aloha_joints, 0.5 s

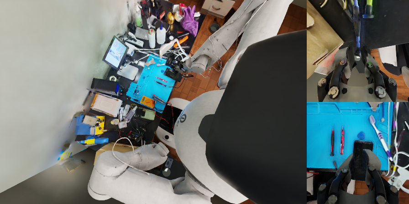R joints -104 21 52 -140 15 34 -17, 263 -331 117, 58 5 -81, 9 -100 0, 17. L joints -11 -83 81 -131 -81 36 45, 165 271 25, 23 20 -95, -34 -90 -27, 11. Camera 236 33 895, 5 -10 -99, -90 -44 0
[-0.199, -1.442, 1.408, -2.290, -1.417, 0.626, 0.789, 0.09, -1.813, 0.368, 0.900, -2.438, 0.259, 0.599, -0.295, 0.14]

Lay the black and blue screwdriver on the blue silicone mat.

[-0.228, -1.433, 1.387, -2.366, -1.462, 0.653, 0.840, 0.00, -1.813, 0.368, 0.900, -2.438, 0.259, 0.599, -0.295, 0.14]
